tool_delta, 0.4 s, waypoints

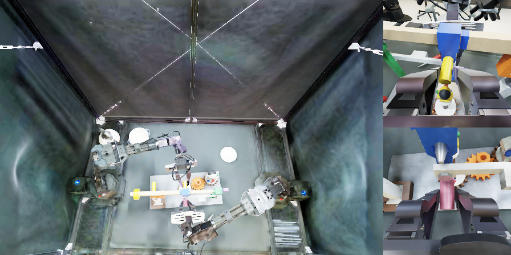R -9 1126 139, -13 73 67, 99 11 7, 19. L -13 1049 217, 18 47 -86, -98 -1 -21, 17. Camera 1256, 2 90 45, 100 -2 0

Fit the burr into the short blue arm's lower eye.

R511500511499509501481 L503501504500501499486
